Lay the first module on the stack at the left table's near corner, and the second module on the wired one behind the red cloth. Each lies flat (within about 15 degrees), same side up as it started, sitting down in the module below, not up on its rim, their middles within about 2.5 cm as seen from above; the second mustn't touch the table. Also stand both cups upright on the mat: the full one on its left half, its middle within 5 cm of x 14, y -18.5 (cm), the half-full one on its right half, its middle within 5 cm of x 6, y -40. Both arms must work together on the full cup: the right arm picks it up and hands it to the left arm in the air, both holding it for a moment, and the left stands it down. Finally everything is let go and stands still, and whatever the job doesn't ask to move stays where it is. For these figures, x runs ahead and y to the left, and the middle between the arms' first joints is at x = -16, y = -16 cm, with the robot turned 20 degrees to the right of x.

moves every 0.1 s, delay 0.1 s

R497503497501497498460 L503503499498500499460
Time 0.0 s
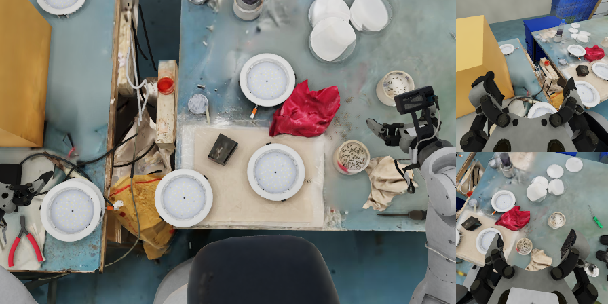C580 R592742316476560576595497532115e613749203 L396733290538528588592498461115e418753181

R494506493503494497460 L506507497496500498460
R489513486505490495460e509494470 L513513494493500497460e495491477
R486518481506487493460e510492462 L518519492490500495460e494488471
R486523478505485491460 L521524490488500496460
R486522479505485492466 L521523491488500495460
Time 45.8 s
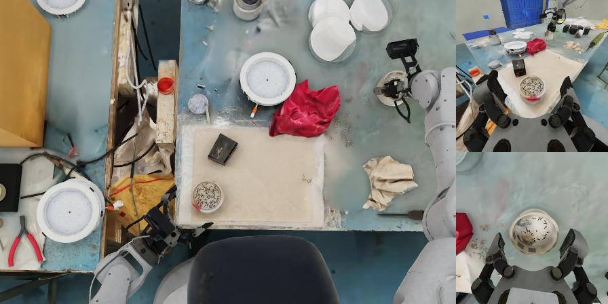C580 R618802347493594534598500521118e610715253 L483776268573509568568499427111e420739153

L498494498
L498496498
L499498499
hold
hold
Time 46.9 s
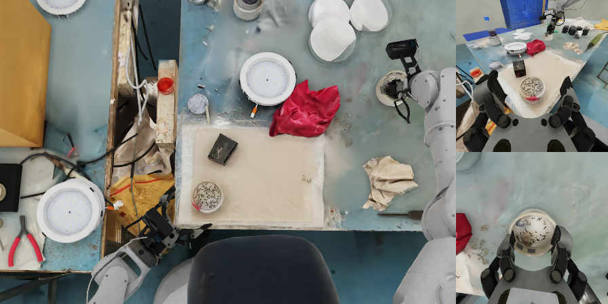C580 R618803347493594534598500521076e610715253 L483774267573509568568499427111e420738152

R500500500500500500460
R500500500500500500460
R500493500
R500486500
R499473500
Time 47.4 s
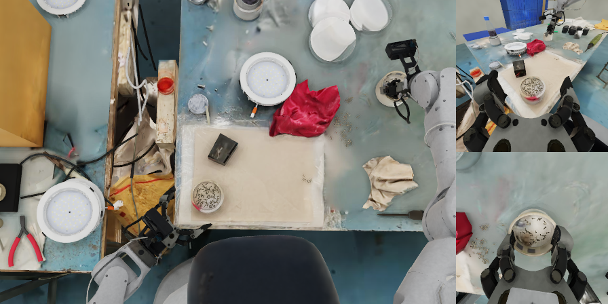C580 R618800346493594533598500521076e613714251 L483774267573509568568499427111e420738152

R497465499
R489465492
R484471485502499500490
R479478479
R478481477501498500490
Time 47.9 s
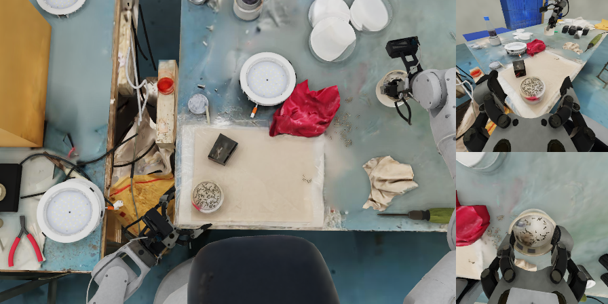C580 R611788340493594534598499522076e622709243 L483774267573509568568499427111e420738152

R476485476500497501490
R476488476
R476491475501498501490
R475494474e511503482
R475497474500498500490e509504484
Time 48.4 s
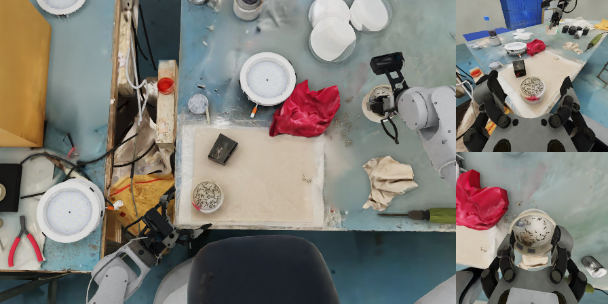C580 R600784329492594534597500524076e628707235 L483774267573509568568499427111e420738152

R474498473
R474499473500498500490
R475499474
R476500474501498500490
R475500474501497500490
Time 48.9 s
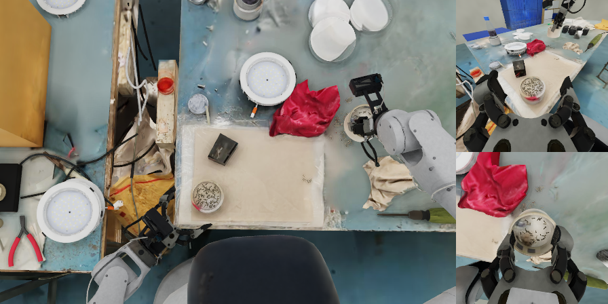C580 R585784314491594533596500527076e632708229 L483774267573509568568499427111e420738152

R475500473
R475499474500498500490
R475500474
R475500474500498500490
R474500473500497500490
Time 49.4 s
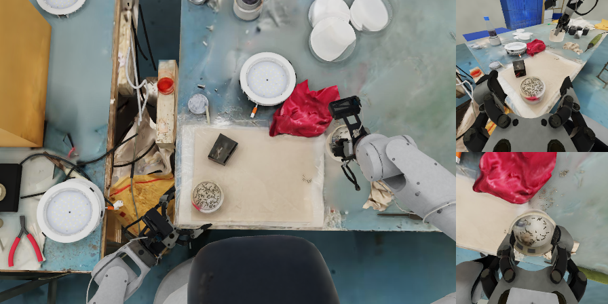C580 R574784302490594533596500529076e633708226 L483774267573509568568499427111e420738152

R474500474e500508497
R474500474500497501490e499509498
R472500473500497501490
R473500473
R472500473500497500490
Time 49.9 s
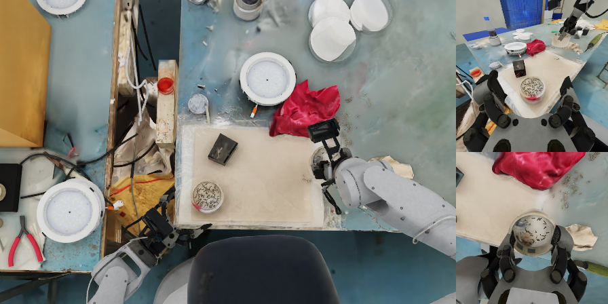C580 R562784290489594533595499532076e632711226 L483774267573509568568499427111e420738152

R471501472500497501490
R472500473500497501490
R472503473
R472505474
R476515476499497500490e489522505
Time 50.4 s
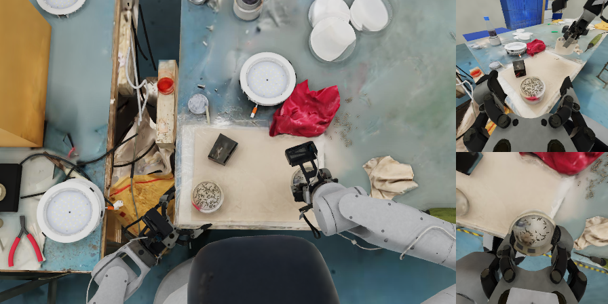C580 R549786277489594533594499534076e629716229 L483774267573509568568499427111e420738152

R481521482500497500490e490525500
R488518487
R494516494
R498516499
R499516499
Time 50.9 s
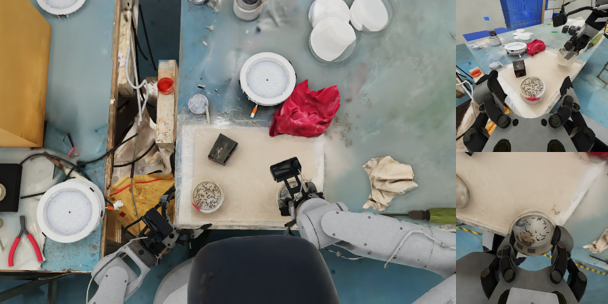C580 R544795272488594533593499537076e625724229 L483774267573509568568499427111e420738152

R499514499
R499511500
R500506500e499509493
R500504500e499510492
R499505500
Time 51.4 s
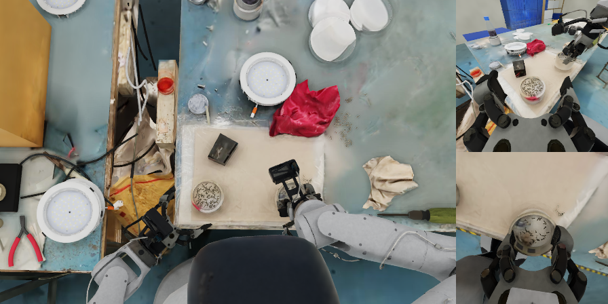C580 R544800271488594533593499537076e625727228 L483774267573509568568499427111e420738152

R499506500
R499505502
R500505502
R500505501e498509492
R500502501e499508493
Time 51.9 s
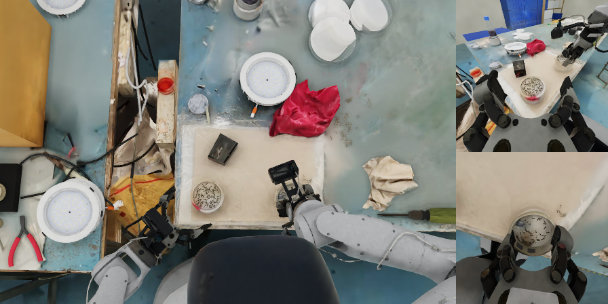C580 R544802272488594533593499537076e624729226 L483774267573509568568499427111e420738152

hold
hold
hold
R499500500500500501533
R500500500500500500533
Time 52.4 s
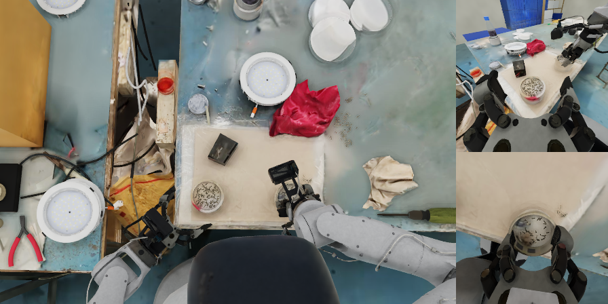C580 R543802271487594533593500537079e624731225 L483774267573509568568499427111e420738152

R500500500500500500528
R500500501500500500509
hold
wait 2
R501495499
R502490497
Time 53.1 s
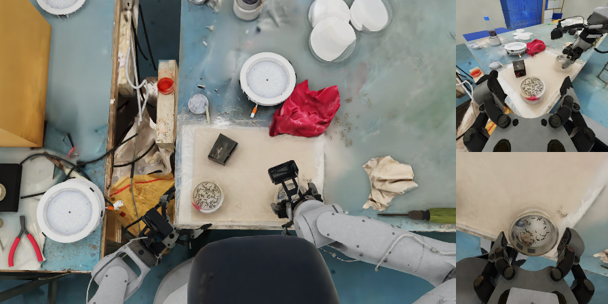C580 R543801271487594533593500537108e624730225 L483774267573509568568499427111e420738152

R503479493
R503472491
R502467495e505493498
R502467498e504493500
R501467499
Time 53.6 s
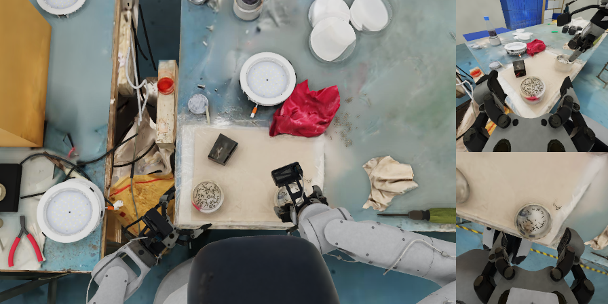C580 R544789268487594532593500537108e626726225 L483774267573509568568499427111e420738152

R501467500
R500474502
R500481502
R500490501
R499495500
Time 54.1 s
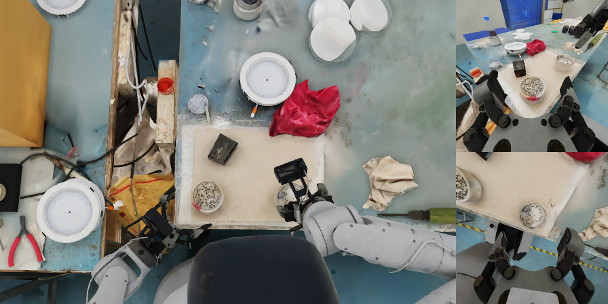C580 R545778269488594532593500537108e627723228 L483774267573509568568499427111e420738152

R500499497
R500499497
R500499498
R500499498
hold
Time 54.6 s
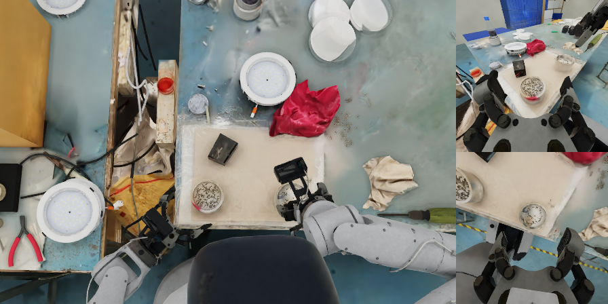C580 R545778269488594532593500537108e626723228 L483774267573509568568499427111e420738152

hold
hold
hold
hold
hold
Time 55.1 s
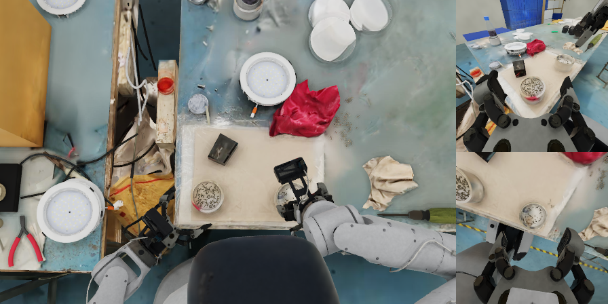C580 R545778269488594531593500537108e626723228 L483774267573509568568499427111e420738152

hold
hold
hold
hold
hold
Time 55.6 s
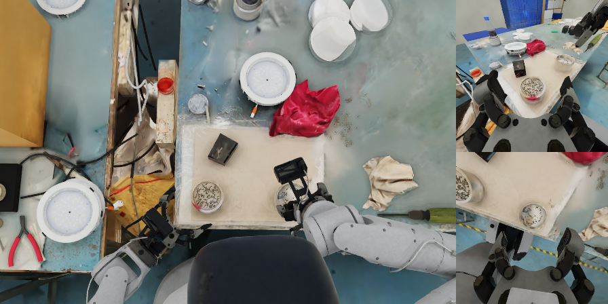C580 R545778269488594531593500537108e626723228 L483774267573509568568499427111e420738152

done
